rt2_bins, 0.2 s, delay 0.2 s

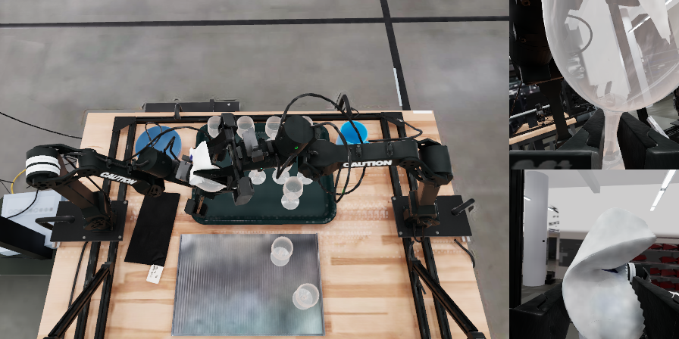R -11 119 455, -23 94 26, 97 23 5, 39. L -3 63 311, -38 -86 32, -91 31 -26, 8. Camera -302 4 1047, 42 1 -91, -1 -100 -1

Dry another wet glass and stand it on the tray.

0 128 128 128 128 128 128 143 127 128 127 127 125 124 255
